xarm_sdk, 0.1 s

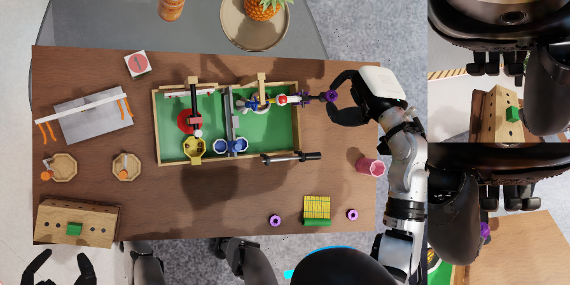R 393 -224 237, 4 19 -98, -99 16 0, 26, tips -30 -75 204, -28 -118 214, -11 -72 124, 12 -75 124, 33 -86 130. L 68 334 306, 70 -11 -71, 15 99 0, 46, tips 3 72 201, 4 135 209, 10 76 122, 32 81 120, 54 87 122. Camera 314 189 1016, -4 -18 -98, 3 -98 18
right.set_servo_cartesian([392.5, -224.0, 237.0, -179.7, 11.2, -98.9])
right.set_gripper_position(212)
right.move_thumb(-29.8, -75.2, 204.4)
right.move_index(-28.0, -117.7, 214.1)
right.move_middle(-11.0, -71.5, 124.2)
right.move_ring(12.1, -75.4, 123.9)
right.move_little(32.5, -85.6, 130.3)
left.set_servo_cartesian([68.1, 334.1, 306.3, -179.8, 45.1, 171.8])
left.set_gripper_position(381)
left.move_thumb(3.3, 71.7, 201.5)
left.move_index(4.4, 135.2, 209.2)
left.move_middle(9.9, 76.1, 121.8)
left.move_ring(32.2, 80.5, 120.1)
left.move_little(53.6, 86.6, 121.6)

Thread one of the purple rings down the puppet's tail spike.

right.set_servo_cartesian([391.5, -222.1, 227.8, -180.5, 13.5, -99.1])
right.set_gripper_position(0)
right.move_thumb(-29.8, -75.0, 204.4)
right.move_index(-27.9, -117.5, 214.0)
right.move_ring(12.1, -75.5, 123.8)
left.set_servo_cartesian([68.4, 334.2, 306.3, -179.8, 45.1, 171.7])
left.set_gripper_position(433)
left.move_thumb(3.3, 72.0, 201.4)
